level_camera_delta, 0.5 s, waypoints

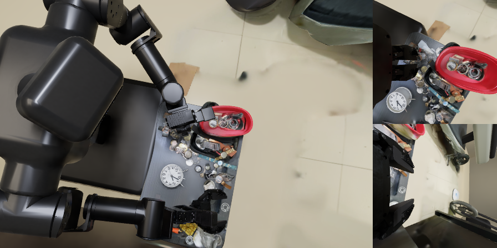R 156 1098 -186, 81 58 -2, -3 1 -100, 82. L -22 1183 146, 2 100 0, 28 -1 -96, 12. Camera 1277, -1 99 14, 100 1 0

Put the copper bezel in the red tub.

L475548494500489502501
